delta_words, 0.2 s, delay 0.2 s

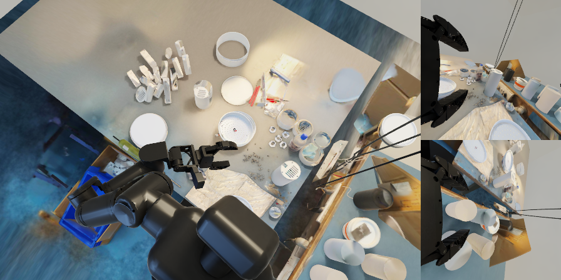R 467 1071 -230, 22 64 73, 96 0 -29, 105. L 103 1062 262, 95 29 13, -22 89 -39, 105. Camera 1280, 0 96 29, 100 0 0

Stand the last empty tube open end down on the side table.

done
